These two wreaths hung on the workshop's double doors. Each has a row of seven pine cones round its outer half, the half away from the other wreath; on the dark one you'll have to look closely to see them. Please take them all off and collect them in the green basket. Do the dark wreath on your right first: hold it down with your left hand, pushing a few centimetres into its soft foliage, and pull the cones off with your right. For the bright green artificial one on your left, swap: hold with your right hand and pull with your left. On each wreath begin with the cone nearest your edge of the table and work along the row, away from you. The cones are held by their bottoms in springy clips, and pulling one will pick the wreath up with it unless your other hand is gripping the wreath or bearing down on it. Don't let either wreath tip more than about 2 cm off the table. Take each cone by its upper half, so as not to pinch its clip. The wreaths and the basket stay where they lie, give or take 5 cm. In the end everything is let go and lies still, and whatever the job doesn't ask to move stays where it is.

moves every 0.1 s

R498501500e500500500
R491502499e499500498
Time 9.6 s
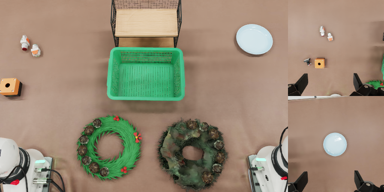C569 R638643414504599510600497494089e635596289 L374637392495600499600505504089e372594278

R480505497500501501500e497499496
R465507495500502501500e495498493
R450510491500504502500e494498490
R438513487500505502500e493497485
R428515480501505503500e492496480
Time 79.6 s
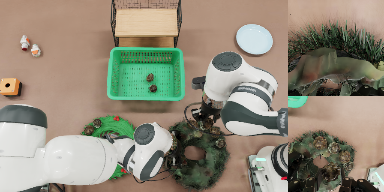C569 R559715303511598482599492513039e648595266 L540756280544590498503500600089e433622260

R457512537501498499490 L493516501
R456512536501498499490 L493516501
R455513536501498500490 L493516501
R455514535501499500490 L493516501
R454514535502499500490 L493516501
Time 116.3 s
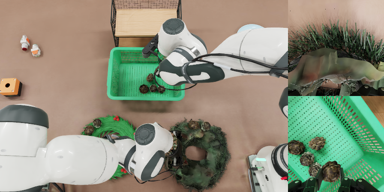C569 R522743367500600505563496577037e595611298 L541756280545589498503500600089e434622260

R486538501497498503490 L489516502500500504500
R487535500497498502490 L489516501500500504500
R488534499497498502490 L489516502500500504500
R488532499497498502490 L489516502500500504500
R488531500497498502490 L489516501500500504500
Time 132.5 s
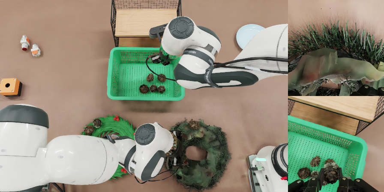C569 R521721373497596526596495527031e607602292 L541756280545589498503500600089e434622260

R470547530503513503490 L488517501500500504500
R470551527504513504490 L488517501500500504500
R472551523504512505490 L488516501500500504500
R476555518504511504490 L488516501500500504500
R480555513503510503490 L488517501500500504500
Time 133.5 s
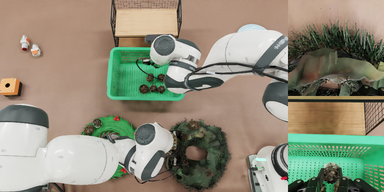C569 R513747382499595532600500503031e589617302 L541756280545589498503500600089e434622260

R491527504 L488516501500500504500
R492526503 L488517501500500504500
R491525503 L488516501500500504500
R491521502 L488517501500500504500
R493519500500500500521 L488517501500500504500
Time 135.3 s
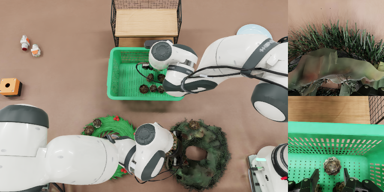C569 R513756381501595531600498503052e585621304 L541756280545589498503500600089e434622260

R497501502 L488516501500500504500
R498499502 L488517501500500504500
R499498501 L488516501500500504500
L488517501500500504500
L488517501500500504500
L488516501500500504500
R500485500500502501500 L488517501500500504500
R500472500499503501500 L488517501500500504500
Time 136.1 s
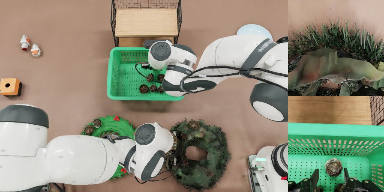C569 R512755382501595532600498502052e586621303 L541756280545589498503500600089e434622260

R503453495498510502500 L488517501500500504500
R506436489496515503500 L488516501500500504500
R512430475495520505500 L488516501500500504500
R517430463494522505500 L488517501500500504500
R522445451493522506500 L488517501500500504500
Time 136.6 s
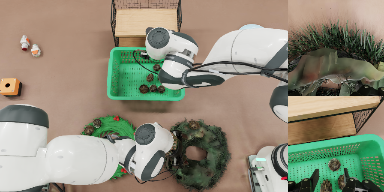C569 R513735380504595531598501482052e592613298 L541756280545589498503500600089e434622260

R527461444492521505500 L488517501500500504500
R527476449493518505500 L488517501500500504500
R529486449493518505506 L488517501500500504500
R530491448493519505506 L488516501500500504500
R527493454494516505506 L488517501500500504500
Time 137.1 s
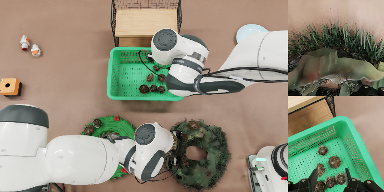C569 R520727366507597525591504458058e602604290 L541756280545589498503500600089e434622260

R527494451494516505500 L488517501500500504500
R528494448493518505500 L488517501500500504500
R526494454494516505500 L488517501500500504500
R527494451494516505505 L488516501500500504500
R528493449493518505505 L488516501500500504500
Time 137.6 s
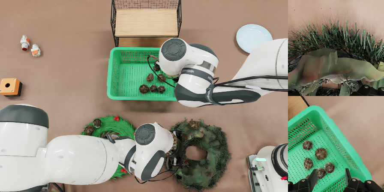C569 R527727353508598520580506440060e609600285 L541756280545589498503500600089e434622260

R525494454494515505505 L488517501500500504500
R526493451494516505500 L488517501500500504500
R527493448494518506500 L488516501500500504500
R524494453494516505500 L488516501500500504500
R526493450494516505506 L488517501500500504500
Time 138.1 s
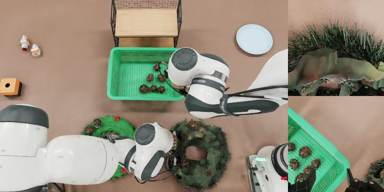C569 R534727341508599515565506424063e617597281 L541756280545589498503500600089e434622260

R527493448494517505506 L488517501500500504500
R525493452494515505506 L488517501500500504500
R526494449494516505500 L488516501500500504500
R527495447494517506500 L488517501500500504500
R526496449495516505500 L488517501500500504500
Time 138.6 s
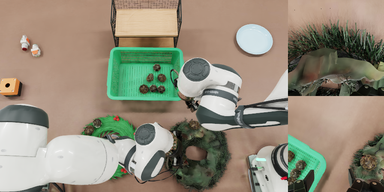C569 R541727327507599509547505412069e626595276 L541756280545589498503500600089e434622260

R527501448495515506507 L488516501500500504500
R527505448495516506507 L488517501500500504500
R526508451495515506507 L488517501500500504500
R521517459496514506500 L488517501500500504500
R517523467496512506500 L488517501500500504500
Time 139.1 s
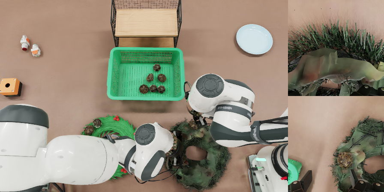C569 R549731313505600504530502405076e633594272 L541756280545589498503500600089e434622260

R513526474497511506500 L488517501500500504500
R510525479497509505500 L488516501500500504500
R506523485498506504500 L488516501500500504500
R503521489498504503500 L488517501500500504500
R500519491498502502500 L488517501500500504500
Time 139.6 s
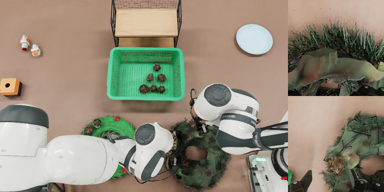C569 R552739308501600503522502402076e632594273 L541756280545589498503500600089e434622260

R500517492 L488517501500500504500
R500515493 L488516501500500504500
R500514493 L488516501500500504500
R500514493 L488517501500500504500
R500513494 L488517501500500504500
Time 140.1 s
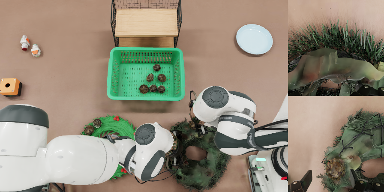C569 R552743308502600502522502402076e627594274 L541756280545589498503500600089e434622260

R500510494 L488516501500500504500
R500507494 L488517501500500504500
R500504494 L488517501500500504500
R500503494 L488516501500500504500
R501502495 L488517501500500504500
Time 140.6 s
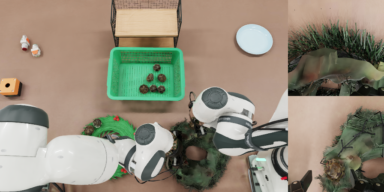C569 R552745308501600502521501402076e625595275 L541756280545589498503500600089e434622260

R501502495 L488517501500500504500
R501502496 L488516501500500504500
R502502496 L488516501500500504500
R502502496 L488517501500500504500
R502502496 L488517501500500504500
R502502496 L488516501500500504500
R502502496 L488516501500500504500
R502502496 L488516501500500504500
R502501498 L488516501500500504500
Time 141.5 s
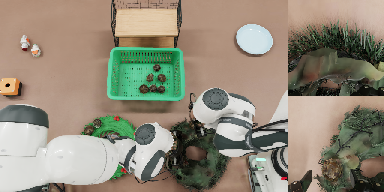C569 R552745306501600501520501402076e625595275 L541756280545589498503500600089e434622260

L488517501500500504500
L488517501500500504500
R501499502 L488516501500500504500
R501499502 L488517501500500504500
L488517501500500504500
L488517501500500504500
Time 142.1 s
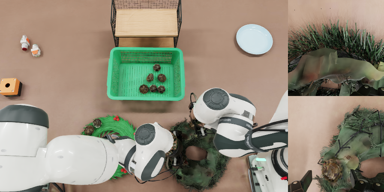C569 R552745307500600501520501402076e625595275 L541756280545589498503500600089e434622260

L488516501500500504500
L488517501500500504500
L488517501500500504500
L488517501500500504500
R501499499500500500478 L488516501500500504500
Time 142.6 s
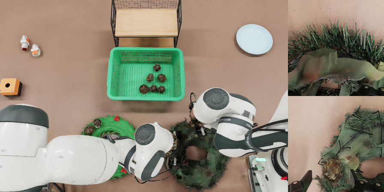C569 R552745307500600501521501402076e625595275 L541756280545589498503500600089e434622260

R503499498500500500478 L488517501500500504500
R503499498500500500460 L488516501500500504500
R502499498500500500460 L488516501500500504500
R501498499500500500460 L488517501500500504500
R500498500500500500462 L488516501500500504500
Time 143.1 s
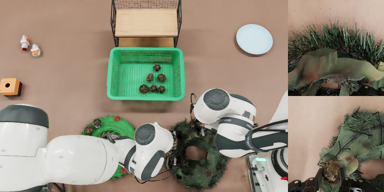C569 R553746306501600501521500402038e625595275 L541756280545589498503500600089e434622260

R500498500500500500462 L488516501500500504500
R500498500500500500462 L488516501500500504500
R500498500 L488517501500500504500
R500498500 L488517501500500504500
R500498500 L488516501500500504500
R500498500 L488517501500500504500
R501494500 L488517501500500504500
R501490499 L488517501500500504500
R502487499 L488517501500500504500
R503484499 L488516501500500504500
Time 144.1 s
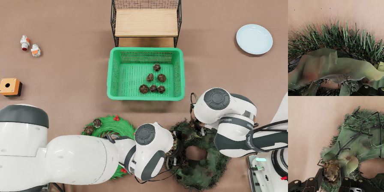C569 R552745306500600501521501402038e626594274 L541756280545589498503500600089e434622260

R503486498 L488516501500500504500
R503488498 L488517501500500504500
R503489498 L488517501500500504500
R503491498 L488517501500500504500
R502492498 L488517501500500504500
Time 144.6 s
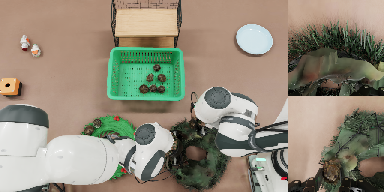C569 R552743307500600501521501402038e628594274 L541756280545589498503500600089e434622260

R503494498 L488517501500500504500
R503496498 L488517501500500504500
R504497498 L488516501500500504500
R504497498 L488517501500500504500
R504497498 L488517501500500504500
R504497498 L488517501500500504500
R504497498 L488517501500500504500
